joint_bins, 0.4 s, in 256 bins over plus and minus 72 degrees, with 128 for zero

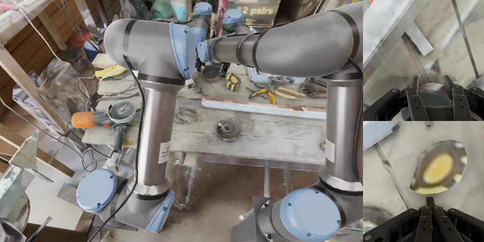R joints -63 -126 -88 -57 90 141, 662 -86 30, 0 0 -100, -91 42 0, 0. L joints -99 -135 -73 -63 91 -75, 719 33 27, 0 1 -100, 91 -42 0, 47. Camera -111 -4 765, 54 11 -83, 12 -99 -6

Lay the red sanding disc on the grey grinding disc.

127 125 133 127 127 127 0 128 124 134 128 127 128 135
